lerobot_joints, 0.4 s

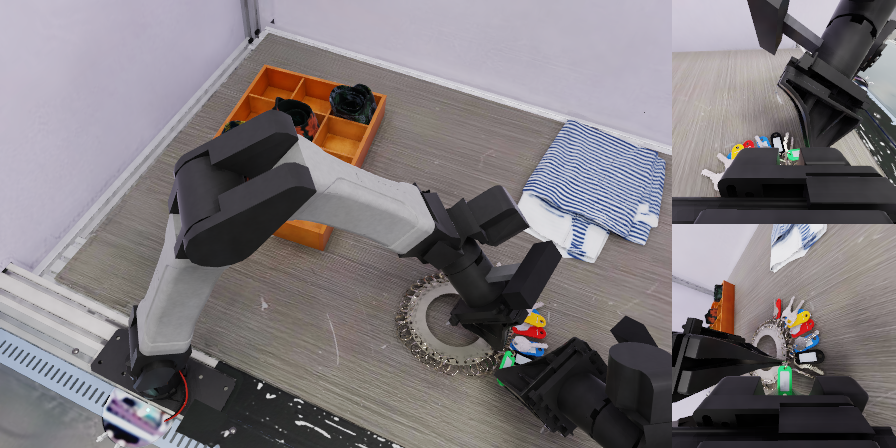R joints 30 45 12 -7 -10 54, 170 -130 43, 56 53 -64, -9 -72 -68, 18. L joints -50 116 74 -12 42 37, 222 -107 34, -23 -77 -60, -97 23 7, 2. Camera -126 -3 719, 53 22 -82, 40 -92 1
{"right_j1.pos": 30.4, "right_j2.pos": 45.5, "right_j3.pos": 12.4, "right_j4.pos": -6.9, "right_j5.pos": -10.2, "right_j6.pos": 53.9, "right_grip.pos": 24, "left_j1.pos": -50.1, "left_j2.pos": 115.6, "left_j3.pos": 74.0, "left_j4.pos": -11.8, "left_j5.pos": 41.8, "left_j6.pos": 37.0, "left_grip.pos": 2}

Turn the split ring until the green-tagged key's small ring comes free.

{"right_j1.pos": 30.1, "right_j2.pos": 44.5, "right_j3.pos": 13.1, "right_j4.pos": -7.5, "right_j5.pos": -9.1, "right_j6.pos": 53.4, "right_grip.pos": 0, "left_j1.pos": -50.6, "left_j2.pos": 115.5, "left_j3.pos": 77.2, "left_j4.pos": -19.0, "left_j5.pos": 36.4, "left_j6.pos": 39.4, "left_grip.pos": 0}
